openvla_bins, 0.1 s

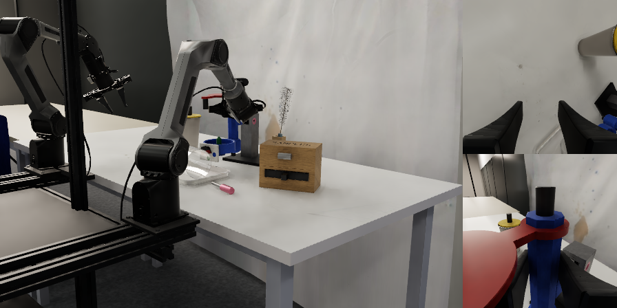R 4 -149 1519, -13 -12 98, 99 -4 13, 32. L -384 -161 1600, 34 81 47, 89 -44 12, 44. Camera 349, 0 -98 -20

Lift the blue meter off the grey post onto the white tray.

130 121 125 128 133 125 0 128 128 128 128 128 128 115
